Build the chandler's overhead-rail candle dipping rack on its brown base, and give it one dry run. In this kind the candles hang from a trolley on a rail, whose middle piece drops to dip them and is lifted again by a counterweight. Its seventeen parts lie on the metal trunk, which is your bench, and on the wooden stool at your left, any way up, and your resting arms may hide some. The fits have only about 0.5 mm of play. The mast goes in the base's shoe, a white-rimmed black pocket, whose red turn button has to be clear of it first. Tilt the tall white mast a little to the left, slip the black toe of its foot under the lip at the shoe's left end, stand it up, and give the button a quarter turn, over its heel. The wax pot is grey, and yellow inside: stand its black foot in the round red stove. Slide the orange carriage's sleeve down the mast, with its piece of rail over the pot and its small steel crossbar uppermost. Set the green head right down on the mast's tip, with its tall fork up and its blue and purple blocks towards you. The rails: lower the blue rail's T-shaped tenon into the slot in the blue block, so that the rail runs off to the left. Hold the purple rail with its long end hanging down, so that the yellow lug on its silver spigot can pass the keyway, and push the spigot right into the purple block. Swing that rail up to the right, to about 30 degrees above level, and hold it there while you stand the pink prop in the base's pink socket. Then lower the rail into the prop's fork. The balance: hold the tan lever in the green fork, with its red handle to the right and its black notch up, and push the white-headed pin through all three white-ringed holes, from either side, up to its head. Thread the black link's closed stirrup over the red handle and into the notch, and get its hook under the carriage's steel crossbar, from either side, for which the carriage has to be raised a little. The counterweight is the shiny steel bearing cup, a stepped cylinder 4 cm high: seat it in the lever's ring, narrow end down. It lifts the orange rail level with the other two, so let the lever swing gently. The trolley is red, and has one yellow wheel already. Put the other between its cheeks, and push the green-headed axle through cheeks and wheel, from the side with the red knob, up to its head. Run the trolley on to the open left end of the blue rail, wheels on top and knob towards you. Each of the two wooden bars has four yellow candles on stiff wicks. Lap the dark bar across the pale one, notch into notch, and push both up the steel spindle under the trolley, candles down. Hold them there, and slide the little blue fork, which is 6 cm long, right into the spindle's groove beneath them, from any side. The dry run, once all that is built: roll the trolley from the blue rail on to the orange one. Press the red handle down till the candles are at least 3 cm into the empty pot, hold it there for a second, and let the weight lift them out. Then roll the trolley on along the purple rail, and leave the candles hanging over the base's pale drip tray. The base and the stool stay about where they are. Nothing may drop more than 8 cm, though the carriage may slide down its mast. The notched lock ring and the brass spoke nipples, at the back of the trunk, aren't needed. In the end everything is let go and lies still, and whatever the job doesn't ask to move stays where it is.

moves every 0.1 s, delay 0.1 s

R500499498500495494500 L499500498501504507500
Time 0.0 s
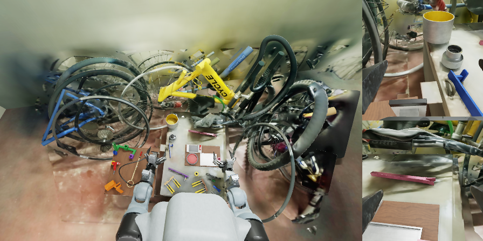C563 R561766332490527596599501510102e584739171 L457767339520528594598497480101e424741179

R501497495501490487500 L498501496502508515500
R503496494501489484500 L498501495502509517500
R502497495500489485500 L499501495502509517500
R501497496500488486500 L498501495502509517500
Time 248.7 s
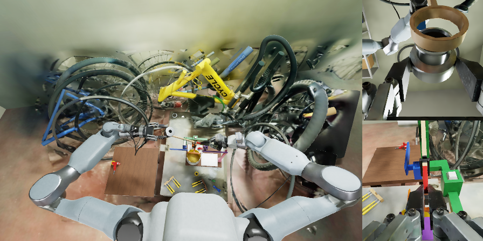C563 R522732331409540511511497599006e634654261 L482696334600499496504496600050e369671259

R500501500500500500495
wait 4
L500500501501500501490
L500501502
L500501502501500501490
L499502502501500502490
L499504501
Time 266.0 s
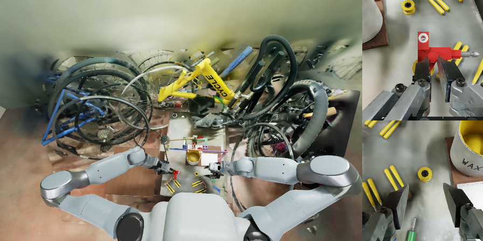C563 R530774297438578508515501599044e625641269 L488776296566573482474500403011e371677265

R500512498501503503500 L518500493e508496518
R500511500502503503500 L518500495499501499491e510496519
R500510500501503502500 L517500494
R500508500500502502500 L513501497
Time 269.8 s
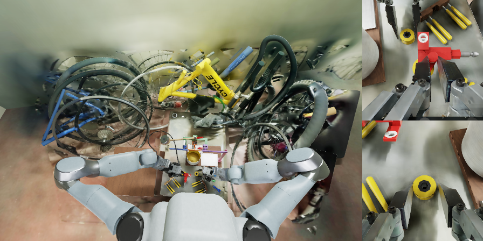C563 R520793298433573516522499597030e622664283 L501776292567572480473499404011e378676279

R500501499500500500474
R500501499500500500474
R500501499500500500474
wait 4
R499486496498497497490
R499471494497495494490
R493464491497489494490
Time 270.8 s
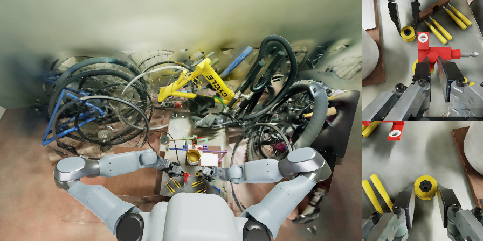C563 R520790297435575513520500598027e622660283 L501776292567572480473499404011e378676279

R492468485496485494490
R491475487500484499490
R489480488503483505490
R494491492501490504490
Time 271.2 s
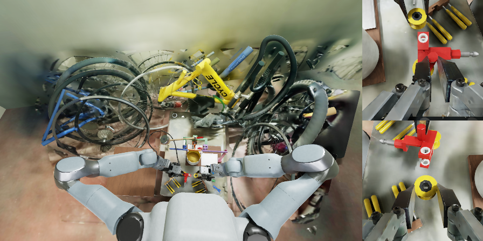C563 R517778291437578498499502600027e618648282 L501776292567572480473499404011e378676279

R500498501e503502497
Re504503497
hold
hold
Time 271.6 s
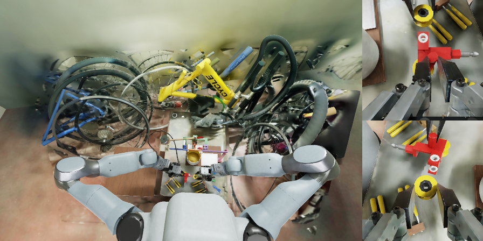C563 R516777291436576495494502600027e619648281 L501776292567572480473499404011e378676279

hold
R498500500
R496501501500501500490
R494501501
R494501500
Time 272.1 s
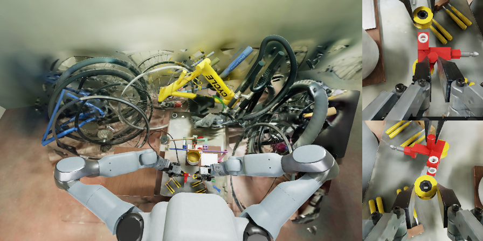C563 R515777291436576495495502600027e618649282 L501776292567572480473499404011e378676279

R494501501
R494501502
R496502502
R497503501500500499490
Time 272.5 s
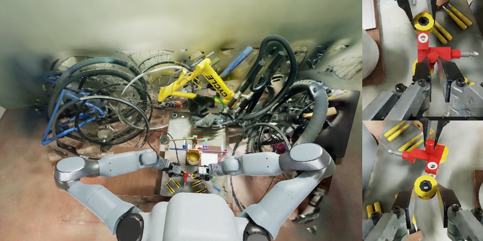C563 R513778291435576495494502600027e617649284 L501776292567572480473499404011e378676279

R498502500499500496490
R498499500498500493490
R498498499498500492490
R498498499498499492490
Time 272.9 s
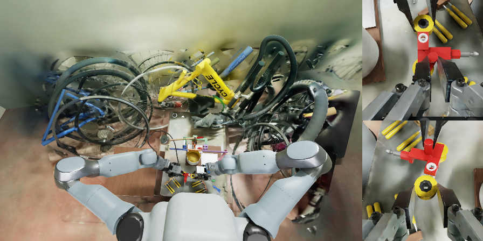C563 R512778292441580494496504600027e613647286 L501777292567572481473499404011e378676279

R497499500498499492490
R496499502498499492490
R494500502499500495490
R493501502499500497490
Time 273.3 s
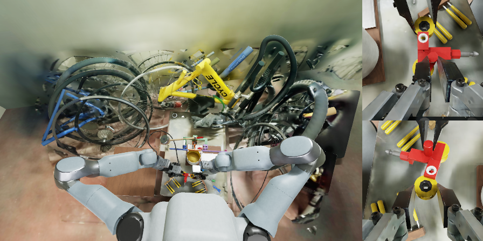C563 R511778292450586491496508600027e607644290 L501776292567572480473499404011e378676279

R494502501
R494502503
R494502502
R494502502
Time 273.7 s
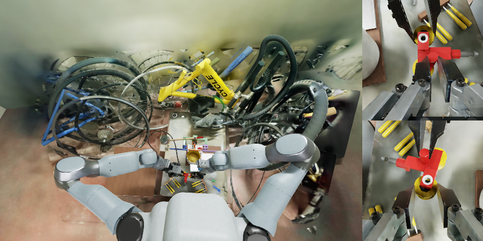C563 R509778293452587490496509600027e603644293 L502776292567572480473499404011e378676279

R496501501
hold
hold
hold
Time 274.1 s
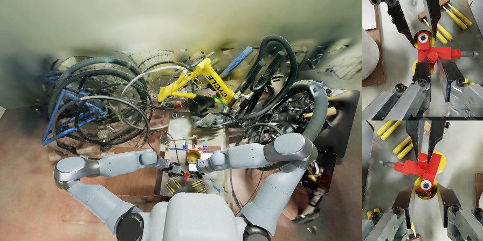C563 R508779293452587490496509600027e602644294 L502776292567572480473499404011e378676279

R501500500
R502500501
R502499501
R502499501
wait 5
R500500500501500500514
R500500500501500500510
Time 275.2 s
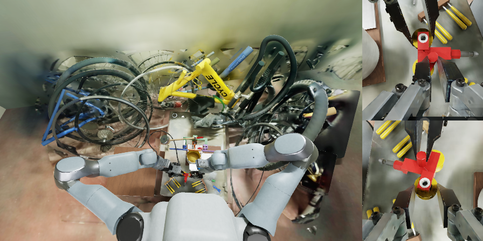C563 R508779293452587490496509600027e603644293 L501776292567572480473499404011e378676279

R500500499500500500508
hold
hold
hold
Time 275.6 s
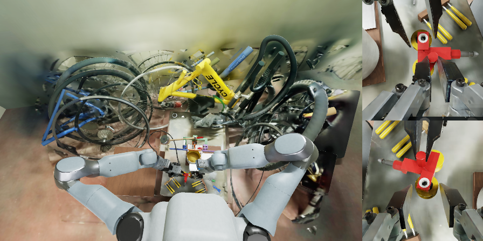C563 R508779293452587491496508600035e603644293 L501776292567572480473499404011e378676279

hold
R507495500
R515491500
R519490501501499500500
R519491500501498500500
R520494499504493500500
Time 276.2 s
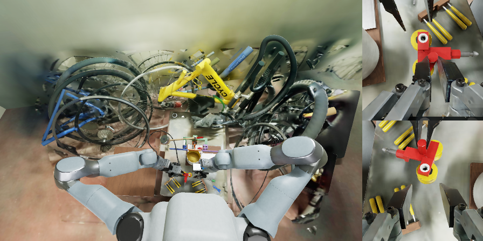C563 R514775294452587491495508600035e607641288 L501776292567572480473499404011e378676279

R521496498507488500500
R520499496508485499500
R518500496508484499500
R516501496508484500500
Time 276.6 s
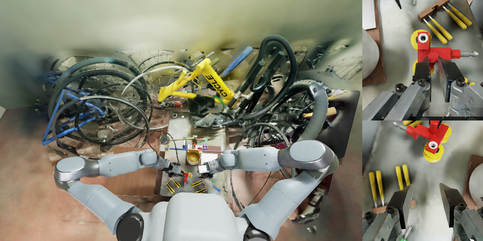C563 R522774293454588491476497597035e610637283 L501776292567572480473499404011e378676279

R516502496509484500500e508498491
R516503495509484500500e508499491
R513503494508484501500
R513503495508484500500
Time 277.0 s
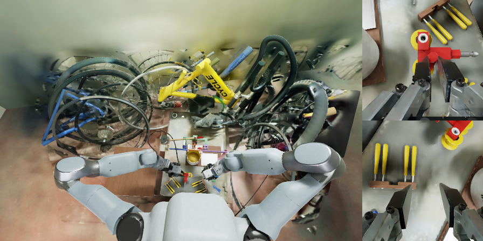C563 R529775291456589492452485587035e612635280 L501776292567572480473499404011e378676279

R513504496508484500500
R512504496508483500500
R512504496507483500500
R510503496507484500496
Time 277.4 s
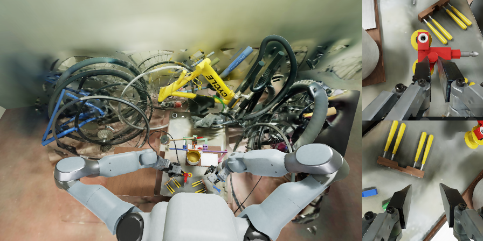C563 R534777290458590492432475569035e612634278 L501776292567572480473499404011e378676279

R510503498508484500500
R509503497508483500500
R509503497508483500500
R507503497507483500500
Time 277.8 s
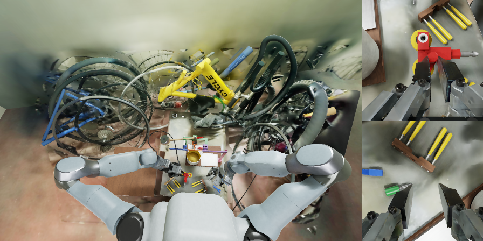C563 R539778289460592492417468546033e612633277 L501776292567572480473499404011e378676279

R507502497507484500500
R507502498508484500500e506502495
R506501497508483500500e507502494
R504501497508483501500
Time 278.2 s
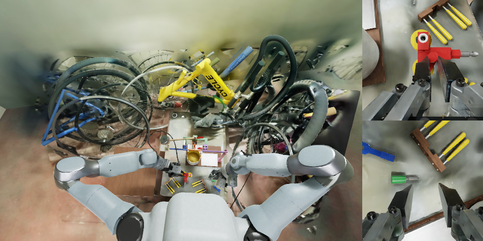C563 R542780288463593493409465519032e613632276 L501776292567572480473499404011e378676279

R504501498508484501500
R505501497508484500500
R505500497508484500500
R504500497508484501495
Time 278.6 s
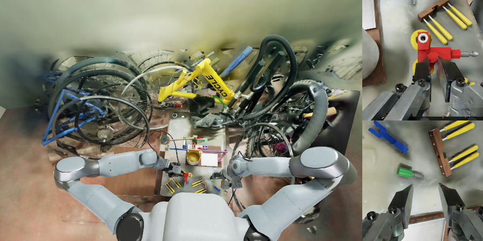C563 R545780288464593496407464491032e615632275 L501776292567572480473499404011e378676279

R504501497509484501495
R504501497509484500500
R504500496508484500500
R504500497508484500500
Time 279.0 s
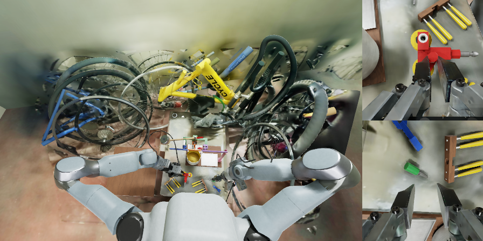C563 R547781287464593499413466464028e615631273 L501776292567572480473499404011e378676279

R505501496509484500500
R504501496509483500500e504499495
R504500495508484500500
R504500497509485499500
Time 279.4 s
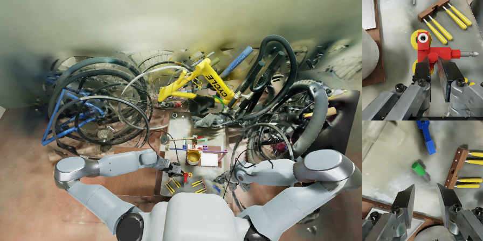C563 R549781287464593503426474439028e616631272 L501776292567572480473499404011e378676279

R505500497509484499500
R504500496509484499500
R505501496509484499500
R504501495509484499500
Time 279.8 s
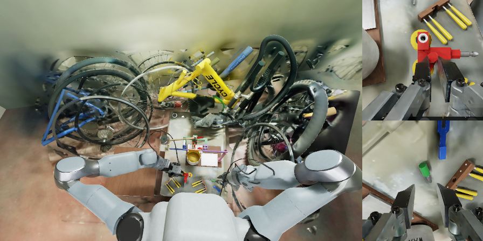C563 R551781286464593508443485419028e615629271 L501776292567572480473499404011e378676279

R505501496509485498500
R504501495508484498500
R504501494508484499500
R503501496505491500500e501500499
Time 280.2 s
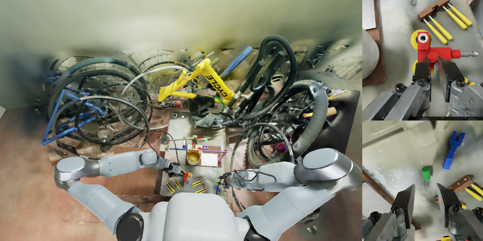C563 R553782285463592513467500406028e614628272 L501776292567572480473499404011e378676279

R501501496
hold
hold
hold
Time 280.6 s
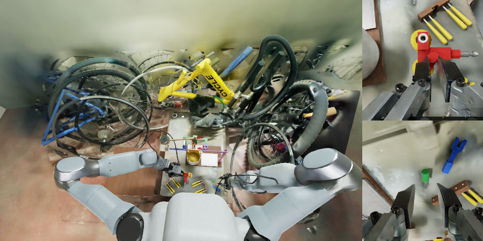C563 R553782284463592513468501405028e614629272 L501776292567572480473499404011e378676279

R497507501499501498500
R494514503498503496500
R492516503498502497500
R492514502499500498500
R495512502499500498500
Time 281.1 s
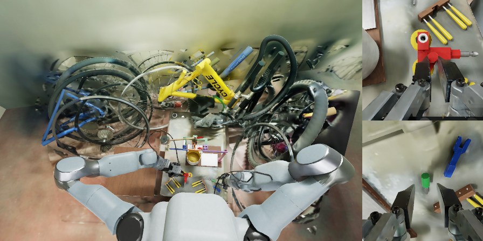C563 R552787285467594512465500406028e613633277 L501776292567572480473499404011e378676279

R496509502
R497508502
R498508502
R498508501
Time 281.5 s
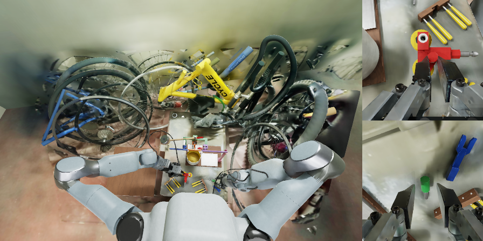C563 R550790285468594512465500406028e612638282 L501776292567572480473499404011e378676279

R498508502
R498506502
R499503502
hold
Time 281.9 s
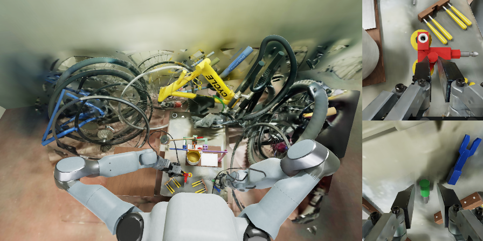C563 R549793286468594512465500406028e612640284 L501776292567572480473499404011e378676279

R501501501500500500471
R501501501500500500471
R500500500500500500483
R500500500500500500490
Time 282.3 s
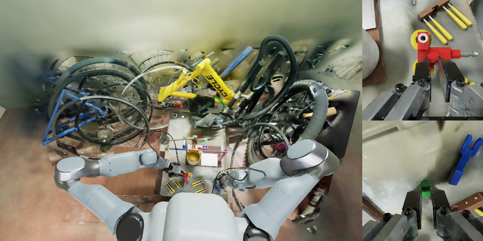C563 R549793286469594512465500406011e612640284 L501776292567572480473499404011e378676279

R500500500500500500490
R500500500500500500490
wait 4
R498487500499502501490
R496474500497504501490
R490473504495508502490
R486478508493512503490
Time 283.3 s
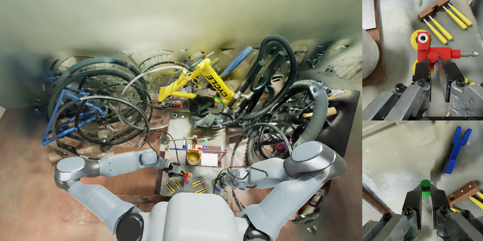C563 R548787286468594509460496408011e612635280 L501776292567572480473499404011e378676279

R483482508492514504490
R482484510492514504490
R482486509491515503490
R483488510491515503490
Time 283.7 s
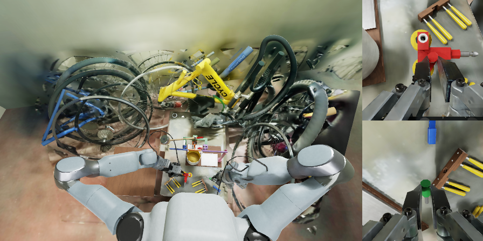C563 R542780287466594503442482421011e613632276 L501776292567572480473499404011e378676279

R482490509492515504490
R483491509492515504490
R483492507491515504490
R483492509491515504490
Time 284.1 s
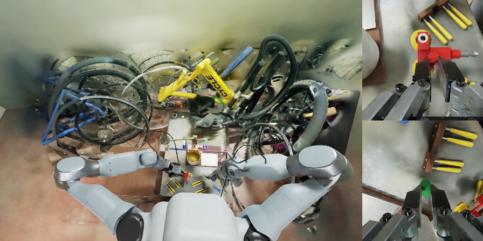C563 R534776290461592498425467443011e613632277 L501776292567572480473499404011e378676279

R484492508491515504490
R484492508491515503490
R484493507491515503490
R484493507491514504490e504507502
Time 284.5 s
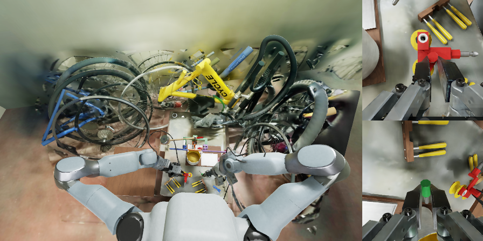C563 R528773292456590495417457464011e613633278 L501776292567572480473499404011e378676279

R486493506490514504490e505508501
R487493507490515504490
R488494507491516504490
R488494506491516504490
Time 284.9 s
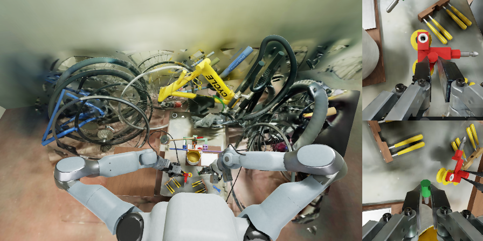C563 R522770294449586492415448494011e613636279 L501776292567572480473499404011e378676279

R489494506490515503490
R490494506490515503490
R491495506491515503490
R491496505491516503490
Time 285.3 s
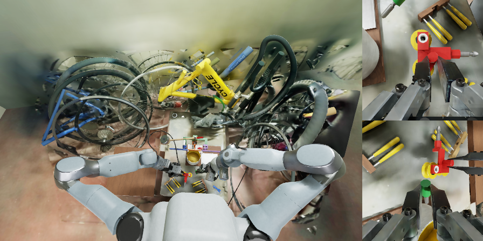C563 R518768295444582492418446518011e614637279 L501776292567572480473499404011e378676279

R492496504490516502490
R492497503490515502490
R493497504490515503490
R493497504490515503490
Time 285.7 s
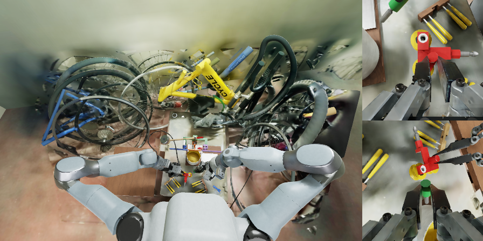C563 R514766297439579493427448545011e614638280 L501776292567572480473499404011e378676279

R494498505490515502490
R494498504490515502490
R494498503490515502490
R494498501489515503490
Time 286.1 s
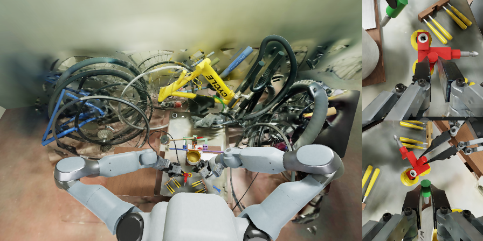C563 R511765298436576495442455568011e616640280 L501776292567572480473499404011e378676279

R493498500489515503490
R494498501489515502490
R494498501489514502490
R494498501489514503490e509511497
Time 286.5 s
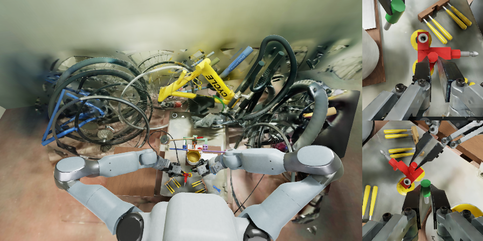C563 R509764299433574498461467586011e617643279 L501776292567572480473499404011e378676279

R494499501489514503490e509513497
R494499501489514503490
R494499501488514503490
R495499502488515503490
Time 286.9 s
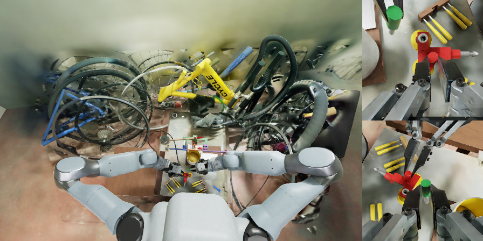C563 R507764300429571500484484597011e620647278 L501776292567572480473499404011e378676279

R495499502489515503490
R495499501489514503490
R496502500490512502490
R498505502492510502490
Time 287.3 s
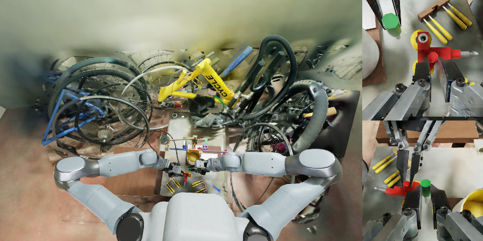C563 R505764301427569504503498600011e622650278 L501776292567572480473499404011e378676279

R499507500495506501490
R501508501
R501507501
R501507501
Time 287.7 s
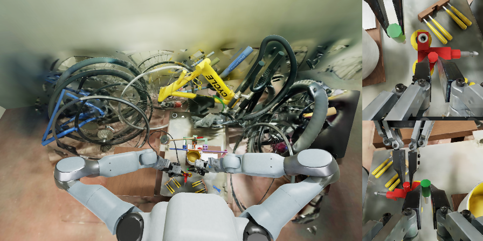C563 R505767300427568505510504599011e623653279 L501776292567572480473499404011e378676279

R501508500
R502507501499501500490
R501504501
hold
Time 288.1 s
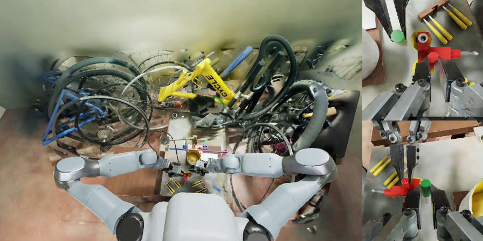C563 R505769300427568505511505599011e622654280 L501776292567572480473499404011e378676279

hold
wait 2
R500499499
R500499497
R500499495
